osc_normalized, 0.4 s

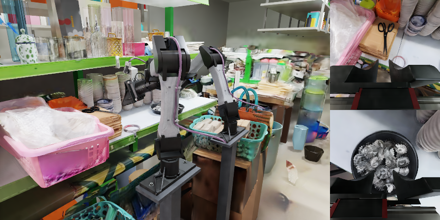R 470 -339 52, 60 34 -72, 49 -87 -1, 59. L 365 108 174, 86 34 -39, 36 -93 -2, 32. Camera -403 723 434, 62 -72 -29, -76 -65 0

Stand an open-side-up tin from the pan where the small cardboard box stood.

[0.000, 0.000, 0.000, 0.000, 0.000, 0.000, 0.06, -0.001, 0.002, -0.003, -0.001, 0.005, 0.001, 0.27]
